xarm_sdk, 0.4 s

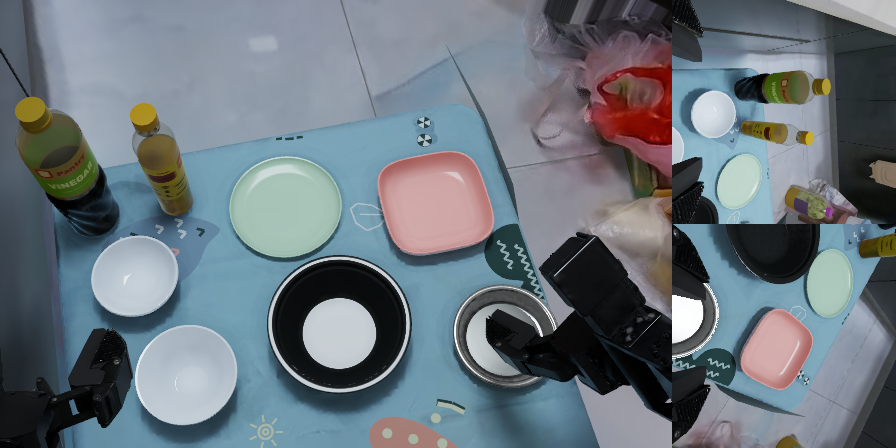R 410 -211 127, 65 20 -74, 48 -85 19, 60. L 430 229 252, 80 -15 -59, -16 -99 3, 82. Camera 167 39 921, 41 -9 -91, -22 -97 0
right.set_servo_cartesian([410.3, -211.4, 126.5, 165.6, -40.6, 39.0])
right.set_gripper_position(616)
left.set_servo_cartesian([429.6, 228.9, 251.5, 176.9, -54.0, -6.7])
left.set_gripper_position(850)

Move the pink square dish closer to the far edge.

right.set_servo_cartesian([437.2, -200.6, 113.4, 161.2, -29.2, 55.3])
right.set_gripper_position(394)
left.set_servo_cartesian([481.0, 233.1, 231.4, 177.6, -54.7, -8.4])
